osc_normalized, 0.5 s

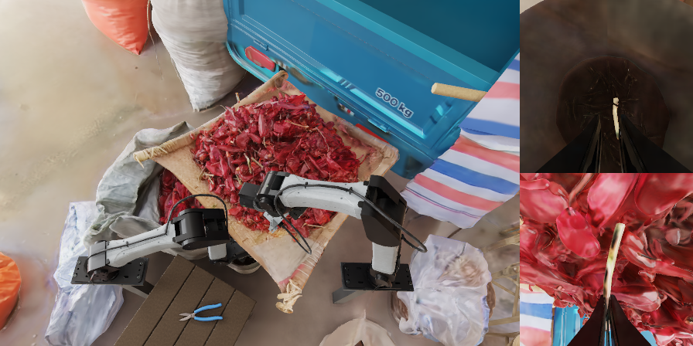R 208 -158 599, 52 -43 -74, 70 71 7, 5. L 175 22 213, 51 -26 -82, -48 -88 -1, 20. Camera -193 -25 1428, 50 -1 -87, 2 -100 3

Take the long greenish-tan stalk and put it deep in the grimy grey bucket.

[-0.004, -0.005, 0.084, -0.004, -0.003, -0.003, 1.00, 0.000, 0.000, 0.000, 0.000, 0.000, 0.000, 0.60]
